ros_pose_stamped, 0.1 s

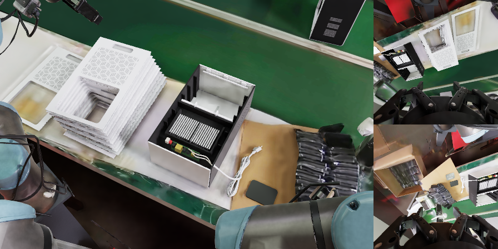R 372 -372 419, 47 -2 -88, 4 100 -1, 87. L 372 370 427, 49 2 -87, -1 100 2, 87. Camera 43 -306 1006, 39 39 -84, 71 -71 0
right_pose: {position: {x: 0.3715, y: -0.3723, z: 0.4193}, orientation: {x: 0.017, y: 0.970, z: -0.007, w: 0.244}}
right_gripper: {position: 0.0872}
left_pose: {position: {x: 0.3723, y: 0.3699, z: 0.4271}, orientation: {x: -0.002, y: 0.967, z: 0.010, w: 0.253}}
left_gripper: {position: 0.0872}

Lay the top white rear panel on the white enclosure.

left_pose: {position: {x: 0.3720, y: 0.3659, z: 0.4102}, orientation: {x: -0.019, y: 0.972, z: 0.009, w: 0.234}}
